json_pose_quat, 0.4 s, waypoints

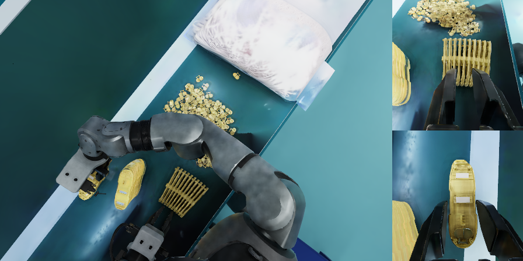R 319 59 60, -6 56 -82, 99 10 0, 32. L 125 19 73, 10 -85 -51, -99 -11 0, 17. Camera 136 -108 759, 8 -10 -99, -78 -63 0
{"right": {"position": [0.319, 0.059, 0.060], "rotation": [0.219, -0.640, -0.709, -0.199], "gripper": 0.032}, "left": {"position": [0.125, 0.019, 0.073], "rotation": [0.329, 0.650, -0.578, 0.368], "gripper": 0.017}}

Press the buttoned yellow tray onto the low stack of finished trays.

{"right": {"position": [0.319, 0.062, 0.058], "rotation": [0.216, -0.644, -0.707, -0.197], "gripper": 0.021}, "left": {"rotation": [0.328, 0.651, -0.577, 0.368]}}
